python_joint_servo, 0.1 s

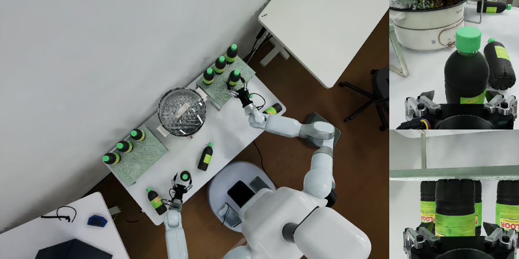R joints -34 37 -28 82 -123 -26 -42, 665 -410 228, 97 -24 0, 24 97 1, 89. L joints 45 -22 27 -93 -44 -4 24, 431 204 75, 46 -68 -57, -83 -55 0, 90. Camera 461 86 1594, 9 -8 -99, -67 -74 0
right.servo_j([-0.589, 0.644, -0.490, 1.434, -2.150, -0.458, -0.725])
right.gripper.move(0.089)
left.servo_j([0.777, -0.384, 0.469, -1.624, -0.764, -0.067, 0.421])
left.gripper.move(0.090)

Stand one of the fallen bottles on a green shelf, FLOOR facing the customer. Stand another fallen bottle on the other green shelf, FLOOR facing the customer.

right.servo_j([-0.592, 0.569, -0.487, 1.451, -2.074, -0.444, -0.573])
right.gripper.move(0.090)
left.servo_j([0.853, -0.358, 0.463, -1.731, -0.829, -0.037, 0.213])
